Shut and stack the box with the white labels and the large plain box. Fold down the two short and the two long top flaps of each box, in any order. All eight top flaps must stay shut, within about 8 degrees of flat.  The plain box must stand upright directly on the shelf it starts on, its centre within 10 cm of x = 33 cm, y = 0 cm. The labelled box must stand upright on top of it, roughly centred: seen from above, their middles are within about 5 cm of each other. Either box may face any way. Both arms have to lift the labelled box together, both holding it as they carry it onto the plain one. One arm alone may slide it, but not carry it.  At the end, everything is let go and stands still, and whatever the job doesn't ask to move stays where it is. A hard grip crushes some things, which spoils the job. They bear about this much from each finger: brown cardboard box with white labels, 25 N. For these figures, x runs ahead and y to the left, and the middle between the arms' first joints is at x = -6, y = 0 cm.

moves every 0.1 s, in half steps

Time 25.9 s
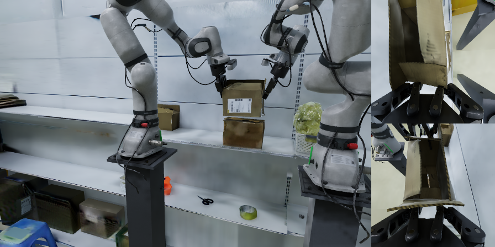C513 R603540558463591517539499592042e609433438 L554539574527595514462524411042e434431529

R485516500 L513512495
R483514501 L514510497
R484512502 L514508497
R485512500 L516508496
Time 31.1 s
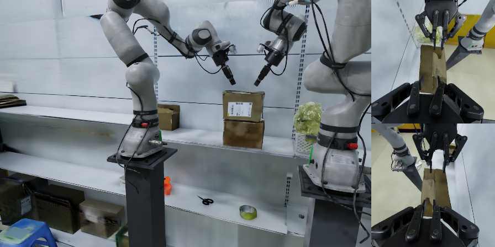C513 R591523559451586511528504596024e612432436 L566522573547587482471495404043e429434541

R535468496502500499522 L468464502504500498513
R534474499502500499532 L470470500504498500525
R534472499502500499522 L468468502504498500514
R529474497502500499525 L471472503504500500520
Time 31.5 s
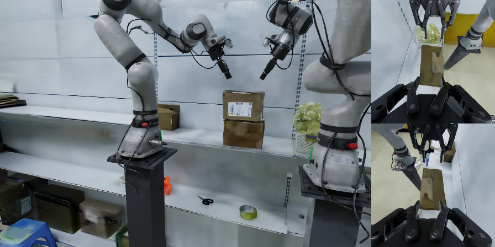C513 R598515559452586513529501596063e612433434 L560515573547587485471499404067e420437537

R524480496502500499515 L475478502504500498512
R517488495502500499513 L484484502502500499512
R514492497502500499505 L487488501502500499505
R509498496 L493494503
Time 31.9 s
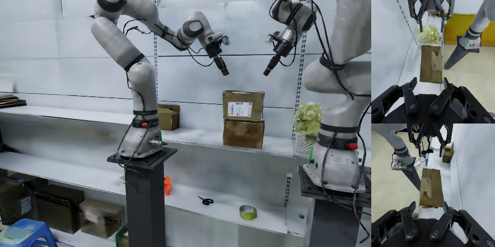C513 R601512560452586515529500596080e612433433 L557512572548587485471500404080e416439536

R505502496 L497496503
R502504495 L497498503
R502504495 L497498503
R503502497 L497498503
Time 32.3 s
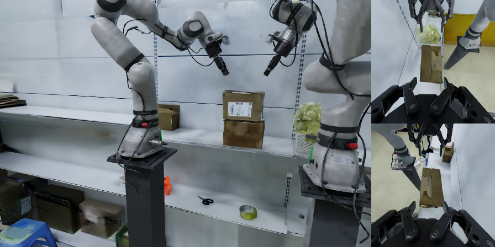C513 R601512559452587515529500596080e612433433 L557512572548587486471500404080e416439536

L497498503
hold
hold
hold
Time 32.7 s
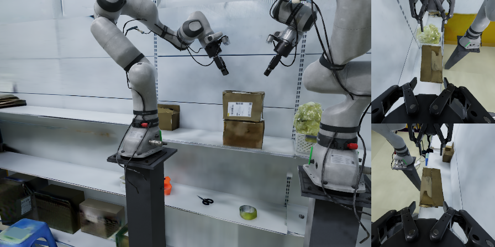C513 R601512559452587515529500596080e612433433 L557512573548587486471500404080e416439535

hold
hold
hold
hold
